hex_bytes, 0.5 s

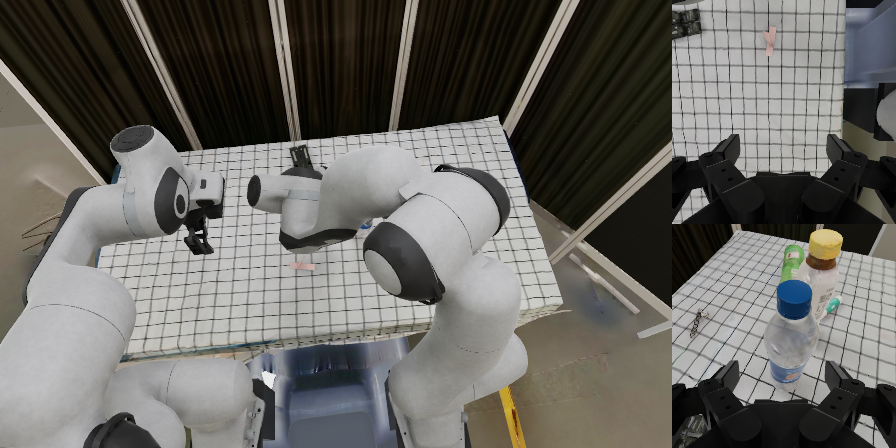R 18 944 589, 65 69 31, 43 0 -90, 85. L -306 801 431, 8 100 1, 7 0 -100, 85. Camera 1114, -2 87 49, 100 2 0

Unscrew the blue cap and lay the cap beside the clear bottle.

8ED8186628073A5805000A826A2A2E7A1ADB861006
